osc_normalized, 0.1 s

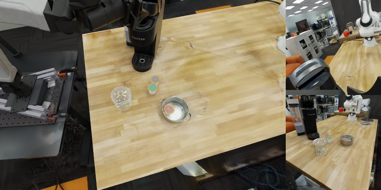R 565 116 372, 81 58 -4, 54 -78 -30, 56. Camera 542 -358 664, 3 45 -89, 100 -7 -1

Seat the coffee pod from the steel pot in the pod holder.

[-0.009, -0.022, 0.007, -0.001, 0.001, 0.005, -0.55]
